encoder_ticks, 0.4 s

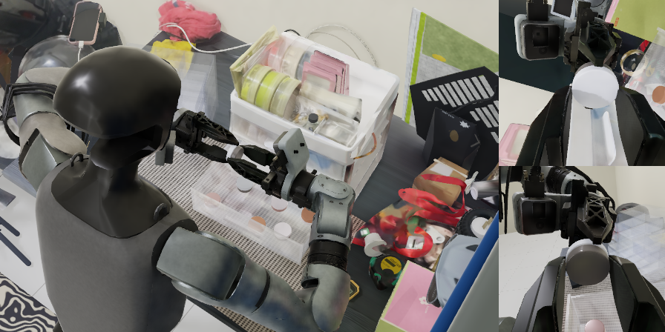R joints -39 -40 19 -2 50 17 72, 238 -9 234, -12 99 0, 97 12 -22, 29. L joints -65 69 -73 1 12 -52 15, 240 9 233, 11 -99 0, -31 -3 -95, 29. Camera -275 -425 1093, 47 37 -80, 61 -79 0
1607,1594,2265,2028,2616,2240,2862,29,1311,2837,1215,2061,2180,1452,2214,29

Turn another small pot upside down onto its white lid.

1610,1589,2262,2025,2611,2240,2858,18,1319,2859,1218,2070,2186,1428,2230,44
